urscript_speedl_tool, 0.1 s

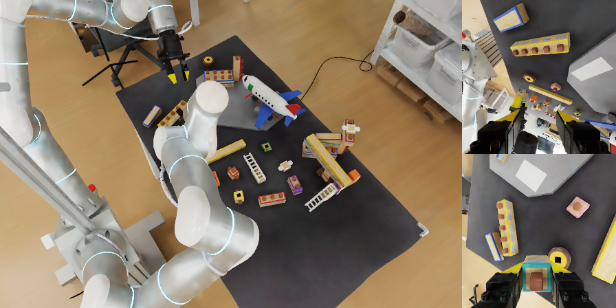R -174 1145 761, -33 90 28, 64 43 -63, 31. L -193 1073 954, 27 58 -77, 78 34 53, 45. Camera 1260, 0 87 50, 100 0 0

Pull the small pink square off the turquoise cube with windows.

speedl(in_tool([-0.196, 0.104, 0.058, -0.98, -0.08, -0.75]), a=5) # right
rq_move(254) # right
speedl(in_tool([0.000, 0.000, 0.000, 0.00, 0.00, 0.00]), a=5) # left
rq_move(116) # left
